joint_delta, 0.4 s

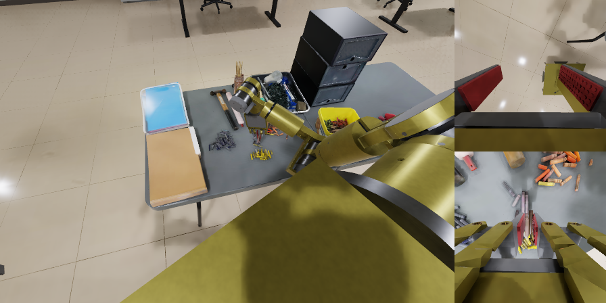R joints -70 81 -113 89 0 -109 -113, 470 -532 77, 2 -28 -96, -75 -64 17, 12. L joints -122 -83 108 -115 -25 142 -32, 411 439 252, -1 0 -100, 0 -100 0, 83. Torso joints 295. Base. Head -35 54. Camera 51 -38 824, 47 -34 -81, -58 -81 0

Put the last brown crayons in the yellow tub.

R564397648438421469458493 B500500501 E500500
